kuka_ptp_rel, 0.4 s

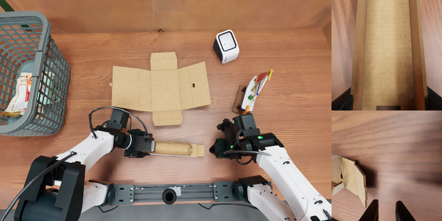R joints 7 64 27 -50 -24 12, 148 -161 40, 4 42 -91, -6 -90 -42, 17. L joints -12 87 28 -26 37 79, 172 101 14, -6 -62 -78, -100 9 1, 53. Camera 60 30 793, 33 -1 -95, -3 -100 0

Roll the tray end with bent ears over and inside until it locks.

R: PTP_REL {A1 0.88, A2 0.68, A3 -0.95, A4 2.01, A5 0.06, A6 0.96}
R: GRIP(21.8)
L: GRIP(50.2)
